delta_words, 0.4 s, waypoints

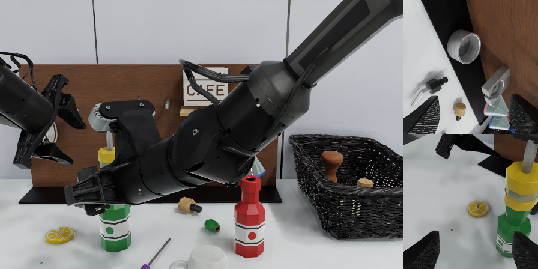R -132 227 512, -64 46 61, 72 8 69, 67. L -224 208 675, 40 69 60, 21 -70 68, 61. Camera 355, 0 28 96, 100 0 0

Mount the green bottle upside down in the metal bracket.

R right 19 down 49 away 35 tipaway 4 cw 9 tipright 1 open 1 L right 0 tipaway 0 open 1
